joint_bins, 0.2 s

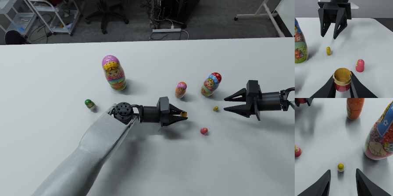R joints 7 -45 11 92 -9 -3 62, 465 -289 60, 21 76 -62, 96 -26 1, 35. L joints 3 14 -32 -82 6 -8 59, 424 -124 64, -1 -99 -14, -100 1 0, 18. Camera 254 -10 559, 44 3 -90, -1 -100 -3

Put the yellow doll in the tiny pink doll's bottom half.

126 133 133 124 132 130 125 103 128 128 128 128 128 128 128 27
